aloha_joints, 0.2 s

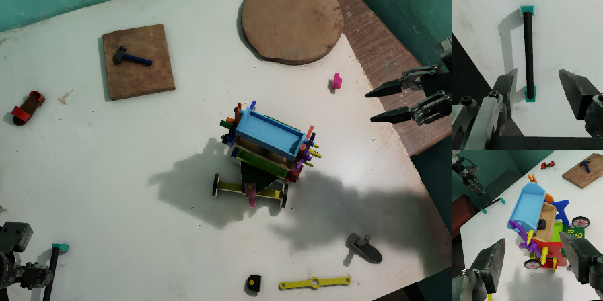R joints 55 47 -114 74 101 -2 -73, 507 -93 277, -14 89 -43, 93 -3 -38, 60. L joints 73 55 17 -122 -114 19 14, 200 490 120, 1 -1 -100, -5 -100 0, 45. Camera 183 140 922, 33 2 -94, 6 -100 0
[1.271, 0.952, 0.291, -2.122, -1.995, 0.339, 0.245, 0.51, 0.958, 0.819, -1.987, 1.292, 1.765, -0.027, -1.269, 0.68]

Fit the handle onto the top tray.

[1.282, 0.935, 0.306, -2.111, -2.003, 0.336, 0.239, 0.50, 0.958, 0.819, -1.987, 1.292, 1.765, -0.027, -1.269, 0.68]
